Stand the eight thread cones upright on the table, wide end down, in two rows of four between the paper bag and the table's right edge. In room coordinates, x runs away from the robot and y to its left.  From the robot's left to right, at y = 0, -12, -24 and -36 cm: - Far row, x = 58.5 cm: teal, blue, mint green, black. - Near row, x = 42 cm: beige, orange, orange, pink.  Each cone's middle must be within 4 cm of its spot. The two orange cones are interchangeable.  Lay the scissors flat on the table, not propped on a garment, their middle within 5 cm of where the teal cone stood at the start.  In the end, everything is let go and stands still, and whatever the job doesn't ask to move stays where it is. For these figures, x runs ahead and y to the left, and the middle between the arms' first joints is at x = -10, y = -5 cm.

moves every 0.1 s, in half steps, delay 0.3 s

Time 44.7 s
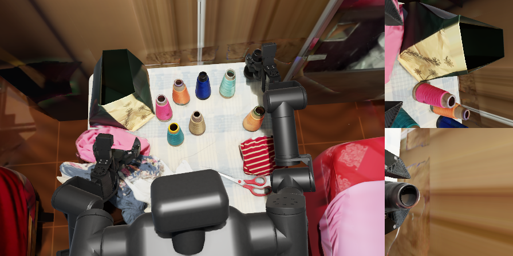C572 R565790423489558580599501513046e576751289 L438774334507562578600500492108e422758214

R500508502
hold
hold
hold
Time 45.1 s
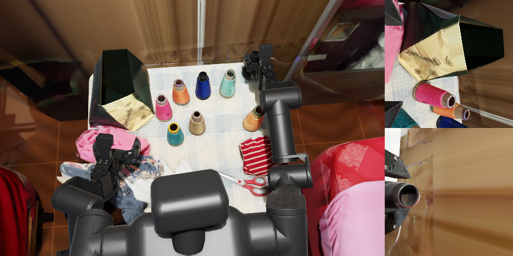C572 R564795426489559580599501513046e575750291 L438774334507562578600500492108e422758214

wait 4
R500500500500502500534
R500502500500502500534
R500502498500500500529
R504502498500500500513
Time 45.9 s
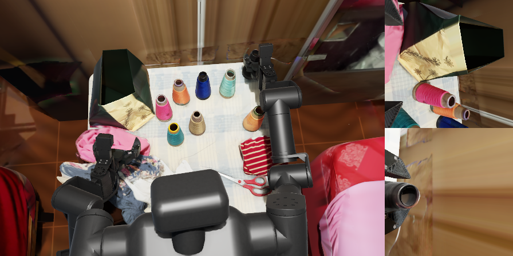C572 R564795426489559580599500513048e574750291 L438774334507562578600500492108e422758214

R504478498
R502454498
R499432494e526490502
R499424488502496500500e530490499
